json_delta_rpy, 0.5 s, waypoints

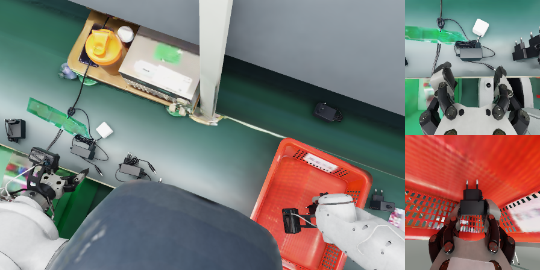R 270 -370 44, 10 -20 -97, 90 45 0, 45. L 133 380 71, 73 -3 -68, 0 -100 5, 86. Camera 192 -13 1002, 17 6 -98, 34 -94 0

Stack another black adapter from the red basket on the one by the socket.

{"right": {"position": {"x": -3.9, "y": 48.2, "z": 60.2}, "rotation": {"roll": 10.2, "pitch": 1.4, "yaw": -6.4}, "grip": 0.00}, "left": {"position": {"x": 0.0, "y": -0.2, "z": 0.1}, "rotation": {"roll": 0.0, "pitch": -0.1, "yaw": 0.0}}}
